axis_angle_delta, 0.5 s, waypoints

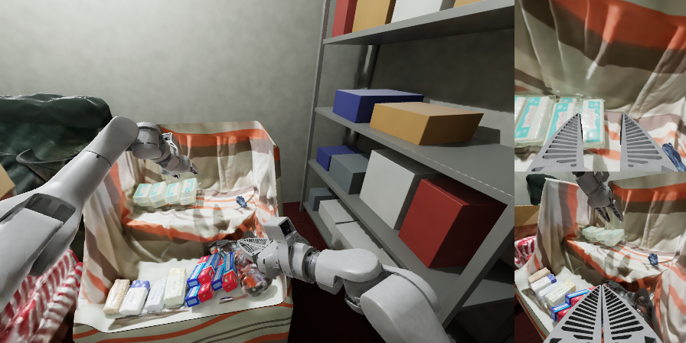R 478 72 103, 62 66 -42, 73 -69 0, 0. L 811 324 155, 72 0 -69, 14 -98 15, 68. Base. Camera 38 27 566, 89 0 -46, 0 -100 0

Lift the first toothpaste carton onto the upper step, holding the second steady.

right position: 0.0 0.0 0.0
left position: -14.1 -5.1 -12.9; rotation: -0.78 0.32 -0.53 12.2; gripper: 6.8
